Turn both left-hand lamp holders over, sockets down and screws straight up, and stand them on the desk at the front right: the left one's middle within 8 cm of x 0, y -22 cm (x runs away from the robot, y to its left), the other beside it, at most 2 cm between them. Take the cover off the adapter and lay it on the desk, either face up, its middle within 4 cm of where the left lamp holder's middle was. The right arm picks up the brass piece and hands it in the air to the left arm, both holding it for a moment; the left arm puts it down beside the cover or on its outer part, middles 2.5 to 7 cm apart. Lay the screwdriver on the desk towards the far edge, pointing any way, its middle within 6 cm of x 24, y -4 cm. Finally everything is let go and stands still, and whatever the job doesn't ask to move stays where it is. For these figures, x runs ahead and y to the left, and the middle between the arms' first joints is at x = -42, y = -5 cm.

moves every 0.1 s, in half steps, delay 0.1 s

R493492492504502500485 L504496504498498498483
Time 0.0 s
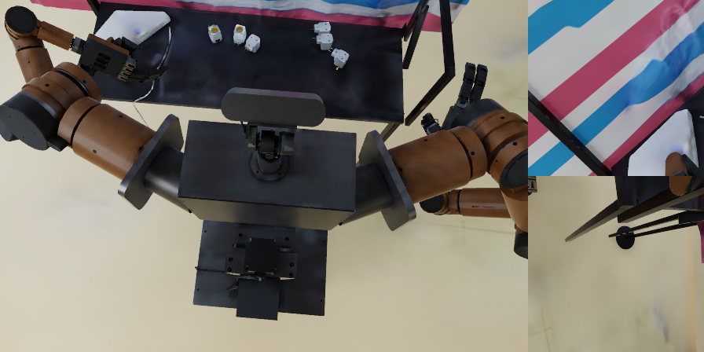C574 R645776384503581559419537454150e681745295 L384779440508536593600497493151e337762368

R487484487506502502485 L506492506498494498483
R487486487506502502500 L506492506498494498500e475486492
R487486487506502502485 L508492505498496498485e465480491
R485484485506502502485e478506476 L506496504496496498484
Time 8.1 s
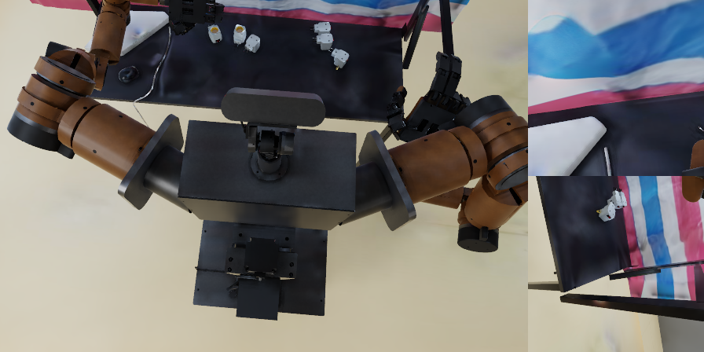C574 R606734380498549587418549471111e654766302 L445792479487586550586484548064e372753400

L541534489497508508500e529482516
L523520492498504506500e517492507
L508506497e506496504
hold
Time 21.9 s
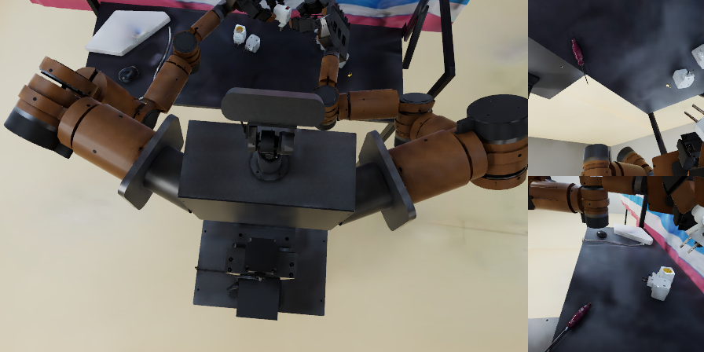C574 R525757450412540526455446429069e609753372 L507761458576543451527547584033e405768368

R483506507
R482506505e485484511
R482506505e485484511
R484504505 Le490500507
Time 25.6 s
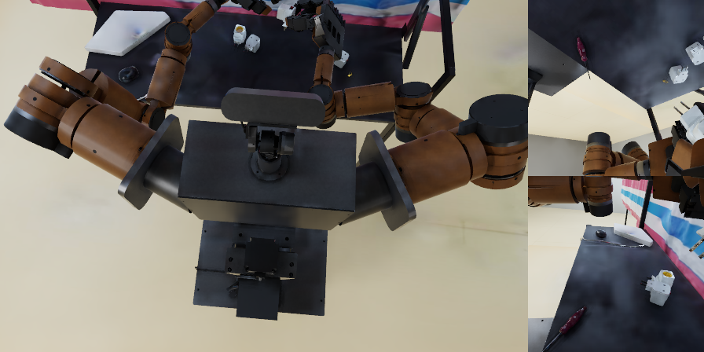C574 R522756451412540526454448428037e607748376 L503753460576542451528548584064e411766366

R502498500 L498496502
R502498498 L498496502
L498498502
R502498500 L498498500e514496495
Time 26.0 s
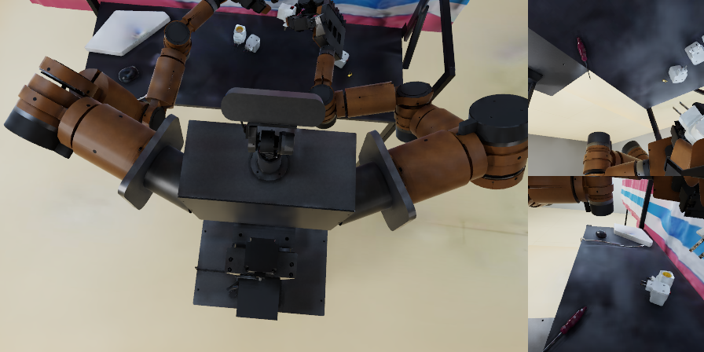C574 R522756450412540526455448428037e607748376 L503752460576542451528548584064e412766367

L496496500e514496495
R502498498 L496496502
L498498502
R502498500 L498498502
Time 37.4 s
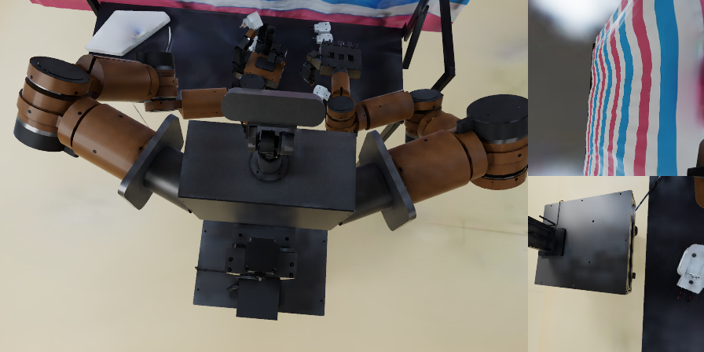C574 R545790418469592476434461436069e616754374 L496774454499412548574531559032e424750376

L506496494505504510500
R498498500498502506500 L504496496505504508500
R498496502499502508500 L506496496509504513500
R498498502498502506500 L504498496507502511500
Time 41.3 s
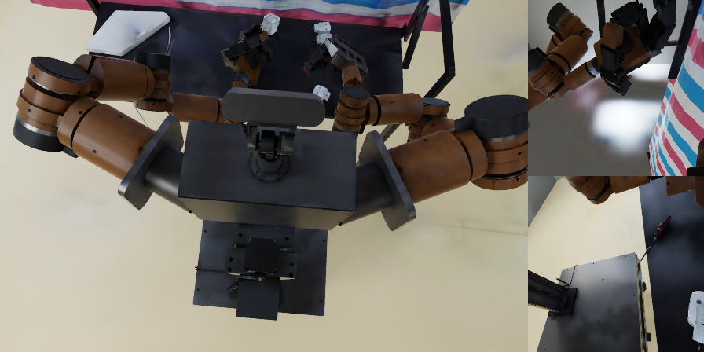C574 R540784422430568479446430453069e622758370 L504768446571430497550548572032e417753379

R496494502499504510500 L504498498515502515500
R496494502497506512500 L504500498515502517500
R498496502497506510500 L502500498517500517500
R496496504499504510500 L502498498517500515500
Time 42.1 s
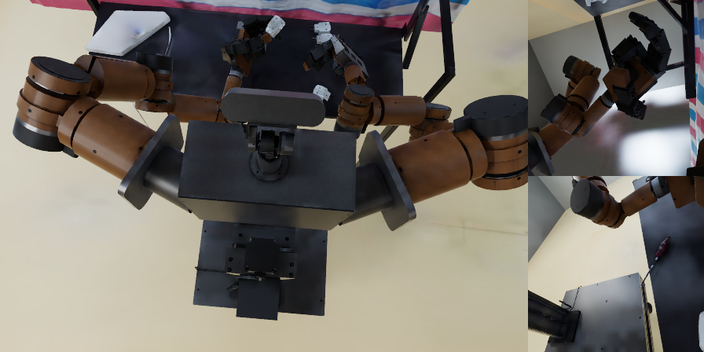C574 R539782423419555482455421459069e624760367 L506767445586452481540539583032e417753378

R498496504499504510500 L504498498515502515500e489504507
R496494504497504512500 L502500498515500515500
R498494502497506510500 L502502498517500517500
R498494502499506510500 L502498498517502515500
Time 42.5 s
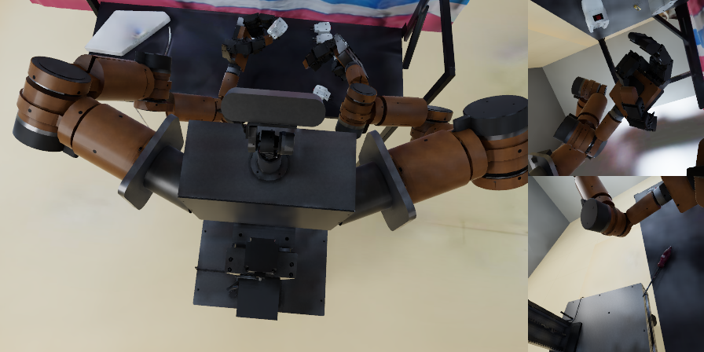C574 R538781424414548484460417462069e625761366 L507767444591466475536533587032e416754379

R496494504499504510500 L504498500515500515500
R496496504499504510500 L504498498515500515500
R496496502497506510500 L502498498517502515500
R498496502497506510500 L502500498517502515500
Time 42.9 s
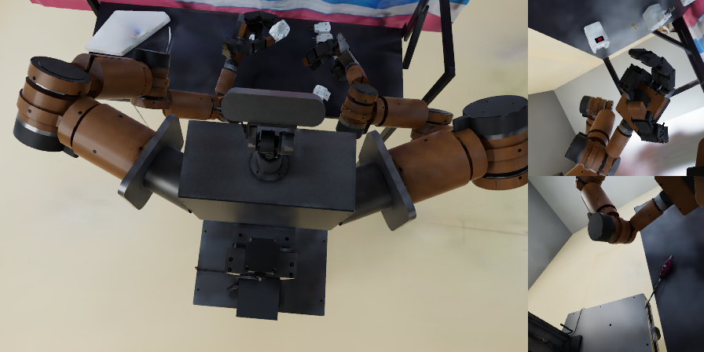C574 R537779424410542487465413464069e626762364 L507767444594481471533526591032e414753381

R496494504499504512500 L504500498517500517500
R496494504499504510500 L504498498517500515500e475506512
R498494502497506510500 L502498498515500515500e475506510
R498494502497506512500 L500502500515500517500
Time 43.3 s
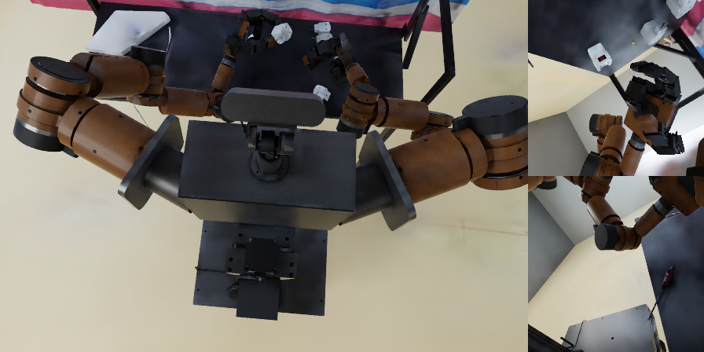C574 R536778425407534489471410467069e626763363 L509767443595497469531517594032e410754384

R496496504499506510500 L502498498517502515500
R496496504499506510500 L502498498517500515500
R496494502497504510500 L502498498515500515500
R498494502497504510500 L504498500515502515500
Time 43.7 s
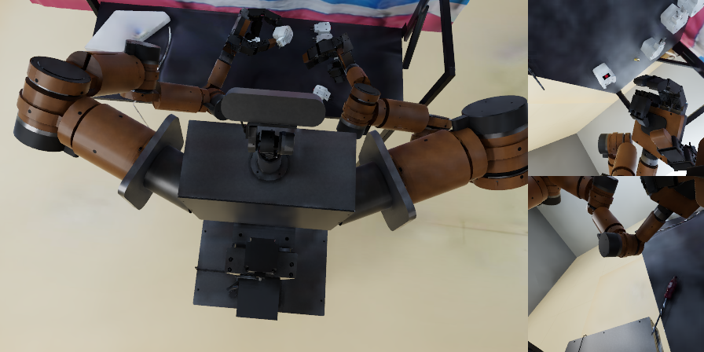C574 R535777426404526492477408469069e627764361 L509767443594513470529509595032e405753388

R498494504499506512500 L504498500517502515500
R498496504499506510500 L502498498517500515500
R496496502497504510500 L502498498515500515500
R496494502497504510500 L504498498515502515500
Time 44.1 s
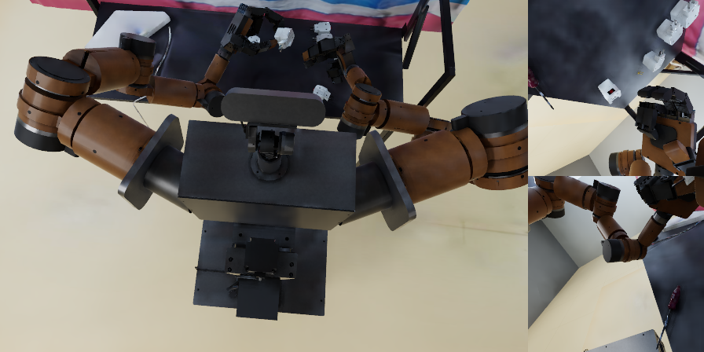C574 R535776426402518495484406471069e627765359 L510767442592528472529500596032e401751392

R498494504499506510500 L502498498517502515500
R496494504499506510500 L502498498517500515500
R498496502497504510500 L504498498515500515500
R498494502499504512500 L504498498515502515500
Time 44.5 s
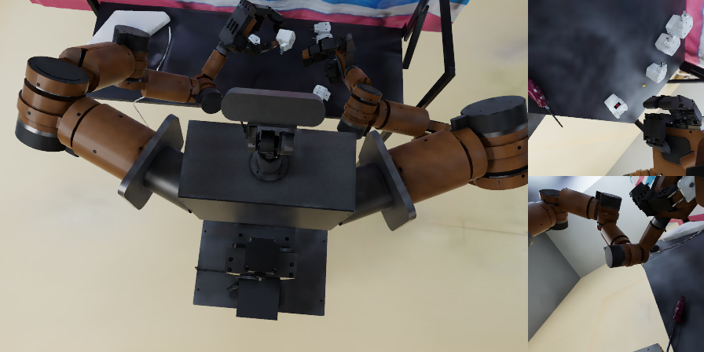C574 R534775427401511499490404473069e627766358 L511766442587542476530491595032e397749397

R498494504499506510500 L502498498517502515500
R498496504497506510500e504498504 L502496498517500517500
R496494502497504510500e506498506 L504496498515500517500
R496494502499504508500 L502498498515502513500
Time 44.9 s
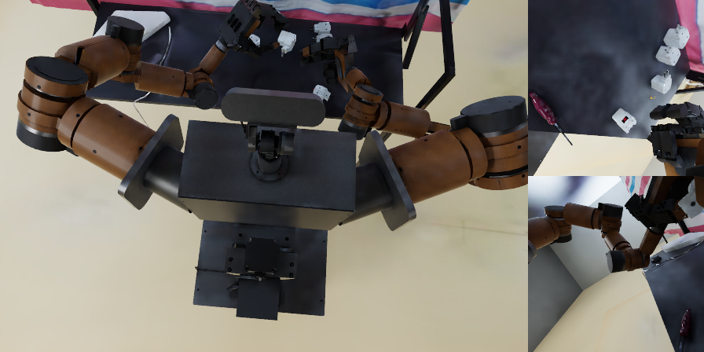C574 R533774428400503502497403475069e628766357 L511766441581556482532483593032e393745401

R498496502500504506500 L500498500509502507500
R500498502498502506500 L502498500509500507500
R498496502499504508500 L502498498513500511500
R500498502498504506500 L502498498509502509500
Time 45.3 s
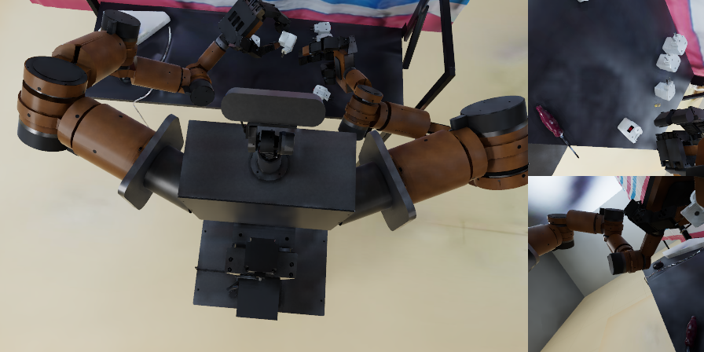C574 R533773428400497504501403476069e628766356 L512766441576564487535477591032e390742404

R498498502498502506500 L502498500509500507500
R498496504499504508500e506498506 L502500500511500509500
R500496502499504508500e506496506 L502500498511502511500
L502498500506500506500
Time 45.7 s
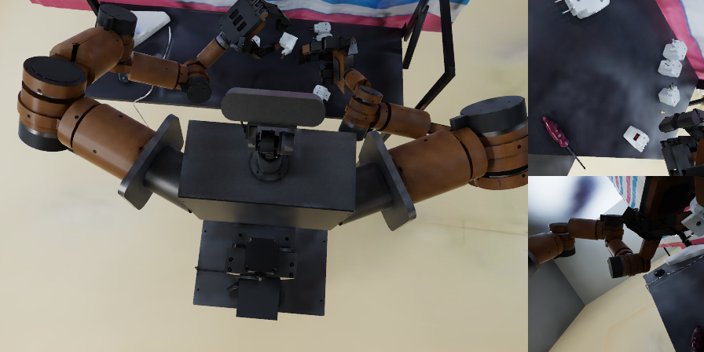C574 R532772429401492507506403477069e628767356 L512766441571570492537473589032e389740406

R500498502498502504500 L502498500506500506500e492500501
R498496502498504506500 L502500498509500509500
R498496502498504506500 L500498500509500509500
L500498500506500506500
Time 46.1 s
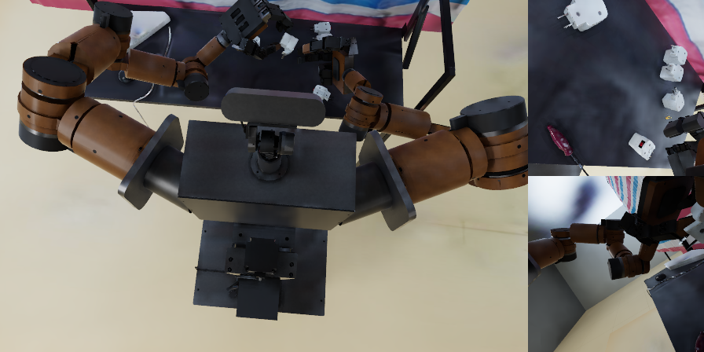C574 R532772429401489508509403478069e628767355 L513766440566575496539470587032e387738407

R500498502500502504500 L500498500506500506500
R498496502499504508500 L502500498511500509500
R498498502498504506500 L502498498509502509500
R500498502498502504500e507496510 L502498498507502508500
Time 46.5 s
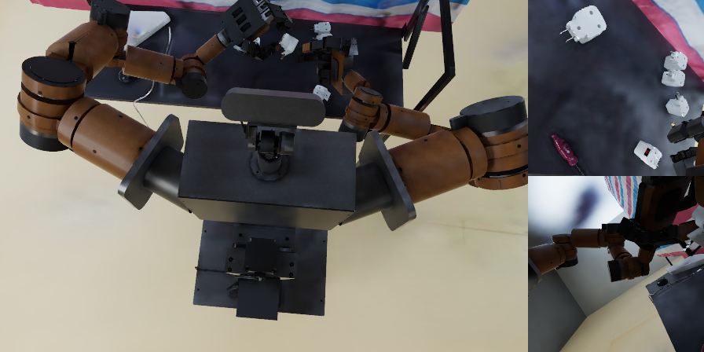C574 R531771429402485510512403478069e628767355 L513766440562579501541467585032e385736409

R500498502498502504500e509496511 L502498500506500506500
hold
hold
hold
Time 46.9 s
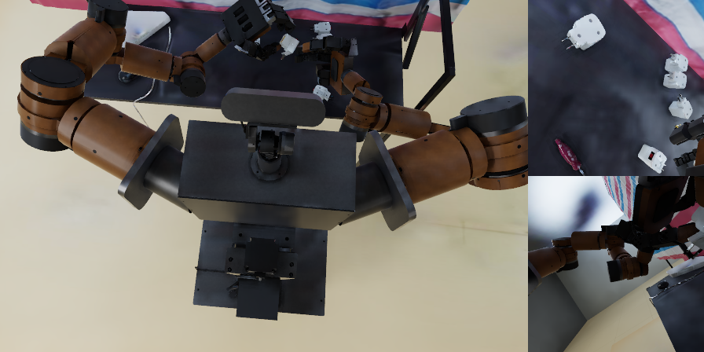C574 R531771429402483511514403479069e629767356 L513765440559581503543465584032e385734410

hold
R496500502504500502500
R492502505508500503500
R489508507512500503500
R485510507516500503500
R482506505512500501500
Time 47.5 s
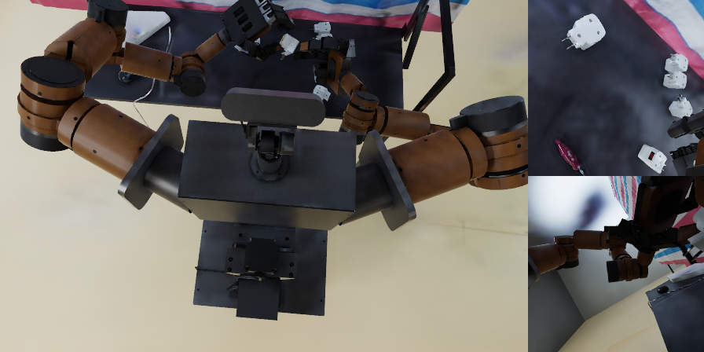C574 R529771431403480510517406471069e630767355 L513765440559581503543465584032e385734410

R480502504
R480498502
R482496501e491492517
R486496501e495492518
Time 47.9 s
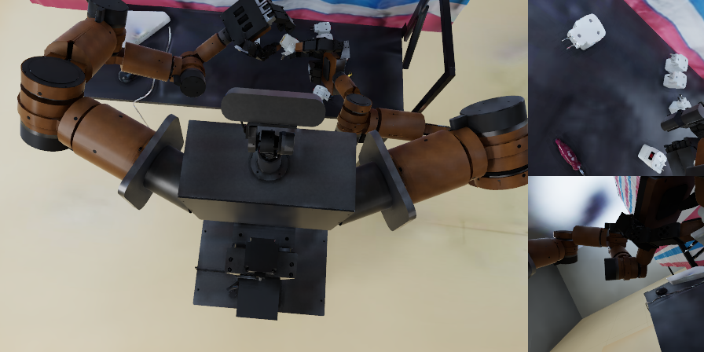C574 R525772432403479509517407468069e628767355 L513765440559581503543465584032e385734410

R490496501
R492500503502500502484
R492504505502500502484
R496504502500500500485
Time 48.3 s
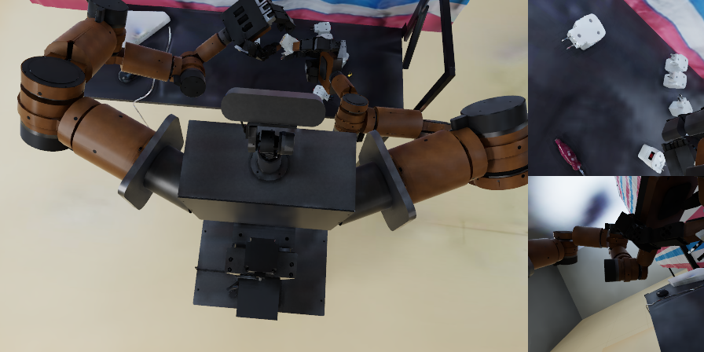C574 R523771432403478509518407467053e626766358 L513765440559581504543465584032e385734410

R498500500500500500485
hold
hold
hold
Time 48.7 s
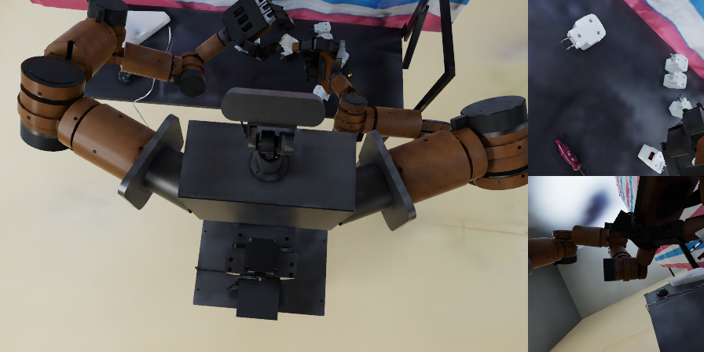C574 R522772432403478509518407467038e626765358 L513765440559581504543465584032e385734410

hold
hold
L500500500500500500532
L500500500500500500532
L500500500500500500509
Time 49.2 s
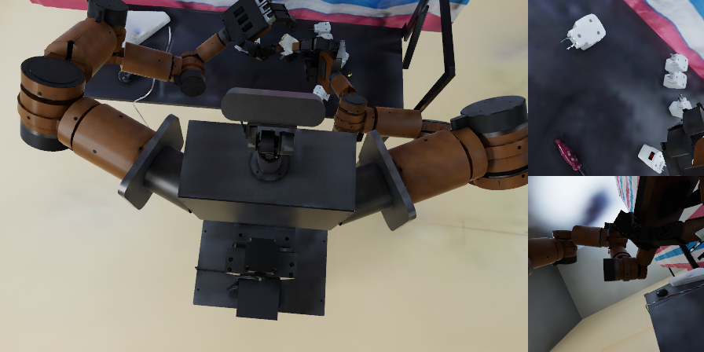C574 R522772432403478509517407467038e626765358 L513765440559581504543465584059e385734410

hold
hold
hold
R504498500 L496490500
R506496500 L492480499
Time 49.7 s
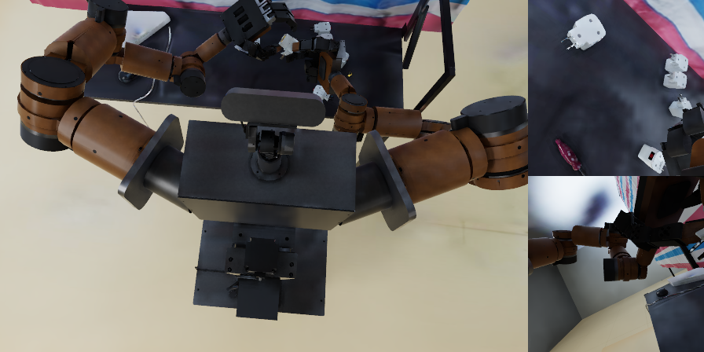C574 R522771432403478509518407467038e626765358 L513765440559581503543465584064e385734410

R504496502e507492513 L494484500
R504496502e507492515 L496486500
R504496500 L494484498
R504496500 L494484500
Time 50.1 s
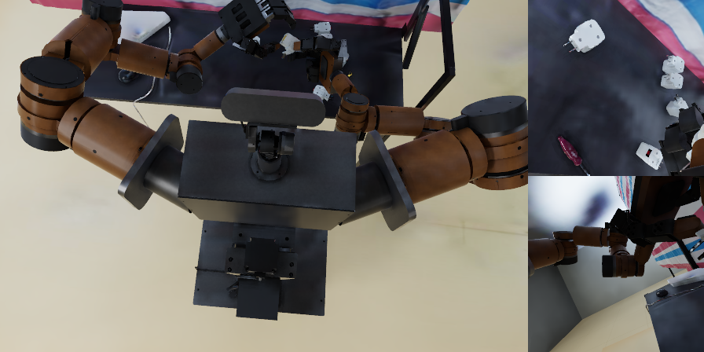C574 R523771432403478509518407467038e627765360 L512762440559581503543465584064e382732411

R504496500 L496486500
R504498502 L496486498
R504498502 L496488500
L496490500e490504499
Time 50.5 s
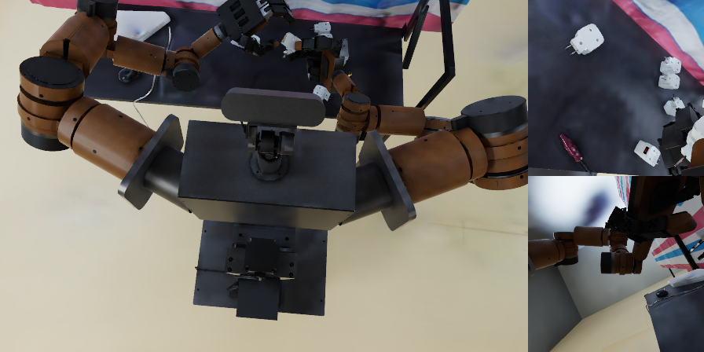C574 R524770432403478509518407467038e628765360 L511758439559581503543465584064e380730412

R502498500 L496490500e490506497
L496492500
R502498500 L498494498
Re505494510 L498494500
